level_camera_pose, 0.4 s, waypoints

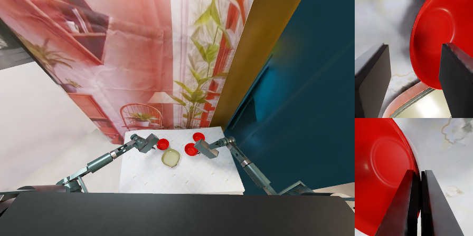R 161 832 376, -35 92 20, 80 40 -45, 1. L -186 862 441, 31 92 25, 71 -39 59, 31. Base. Camera 949, 0 75 66, 100 0 0
R540708344465592520580540455001 L454715360531592525571461559031 B500500500

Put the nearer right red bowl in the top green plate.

R508712338465592520580540456000 L454715360531592525571461559030
